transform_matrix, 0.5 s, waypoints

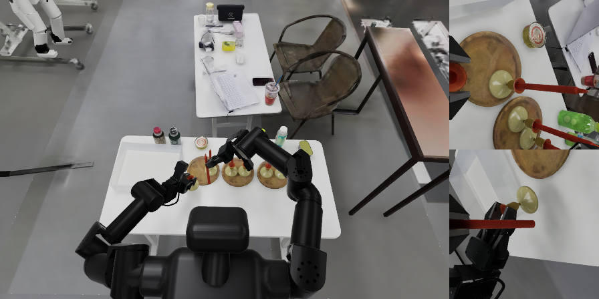R 515 52 256, -21 75 -63, -89 12 45, 11. L 498 147 139, 66 -38 -65, -50 -87 0, 33. Camera -109 -12 1338, 55 0 -84, 3 -100 2
right matrix: -0.410 -0.887 -0.213 0.515 -0.653 0.122 0.748 0.052 -0.637 0.446 -0.629 0.256; gripper: 0.011
left matrix: 0.561 -0.500 0.659 0.498 -0.327 -0.866 -0.379 0.147 0.760 -0.003 -0.650 0.139; gripper: 0.033

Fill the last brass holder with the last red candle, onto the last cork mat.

right matrix: 0.103 -0.957 -0.270 0.513 -0.579 -0.279 0.766 0.112 -0.809 0.077 -0.583 0.281; gripper: 0.000
left matrix: 0.562 -0.501 0.658 0.495 -0.327 -0.865 -0.380 0.140 0.760 -0.001 -0.650 0.135; gripper: 0.020
